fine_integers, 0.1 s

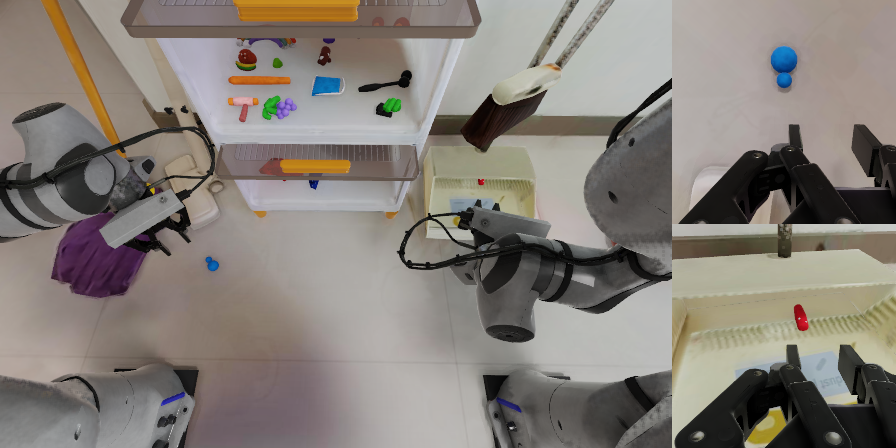R 428 -353 64, 90 -24 -37, -25 -97 3, 38. L 320 382 64, -21 -16 -97, -66 76 2, 46. Camera 66 3 711, 43 1 -90, 2 -100 -1
42768,-35332,6440,24604,-2807,16527,3787,32012,38179,6386,10127,-27047,1107,4594

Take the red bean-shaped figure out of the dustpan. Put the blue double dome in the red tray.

46529,-36055,4946,24807,-2891,16776,3789,31292,35704,6379,10416,-27119,1235,4589
